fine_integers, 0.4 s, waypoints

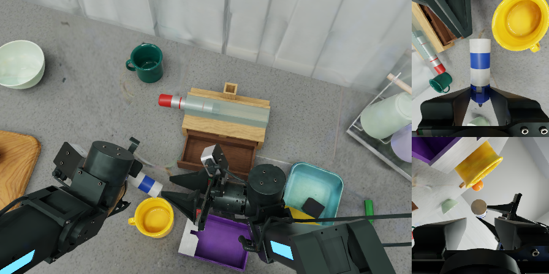R 359 103 129, -3 99 -10, -79 4 61, 47. L 367 200 139, 53 11 -84, -81 36 -46, 30. Camera 210 0 780, 38 9 -92, 24 -97 0
35948,10305,12861,-9013,17741,16250,4713,36658,20012,13858,-14988,21267,-2993,2980

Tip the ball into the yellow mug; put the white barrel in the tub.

35533,11778,12077,-8987,17698,16143,4766,36660,20012,13863,-14972,21257,-3015,0
